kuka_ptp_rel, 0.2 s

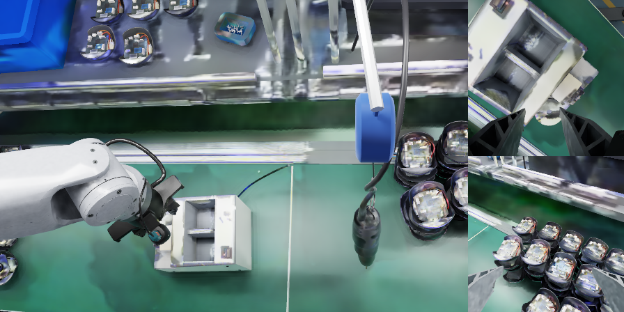R joints -3 41 -3 -98 61 10 63, 256 -506 301, 73 39 -56, 48 -88 2, 82. L joints -41 -50 44 -125 -29 18 -60, 295 122 203, 0 0 -100, -67 74 0, 32. Camera 159 -199 966, 30 24 -92, 7 -97 -23

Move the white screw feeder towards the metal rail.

L: PTP_REL {A1 0.37, A2 -3.39, A3 -3.07, A4 -2.09, A5 -0.84, A6 -0.29, A7 0.29}
L: GRIP(31.8)
